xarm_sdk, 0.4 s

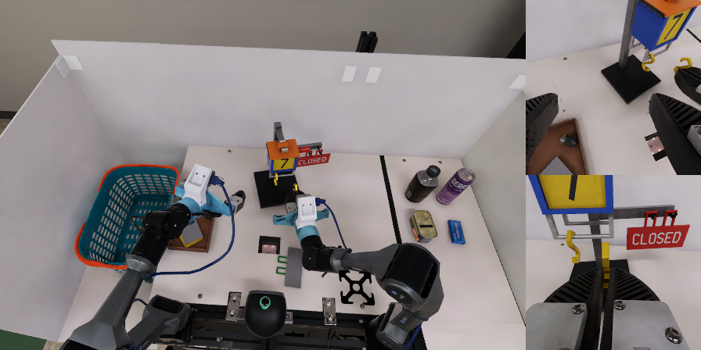R 355 -37 136, 94 22 -25, 22 -97 -4, 5. L 305 175 232, 75 -36 -56, -39 -92 7, 96. Camera -142 44 952, 57 2 -82, 6 -100 1
right.set_servo_cartesian([354.9, -37.2, 135.7, -171.4, -75.2, 4.4])
right.set_gripper_position(48)
left.set_servo_cartesian([304.6, 175.2, 232.2, 173.3, -56.0, -17.2])
left.set_gripper_position(847)

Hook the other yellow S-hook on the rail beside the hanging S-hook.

right.set_servo_cartesian([365.2, -20.2, 147.0, -178.0, -79.6, 9.7])
right.set_gripper_position(0)
left.set_servo_cartesian([304.6, 175.3, 232.4, 173.3, -56.0, -17.3])
left.set_gripper_position(850)
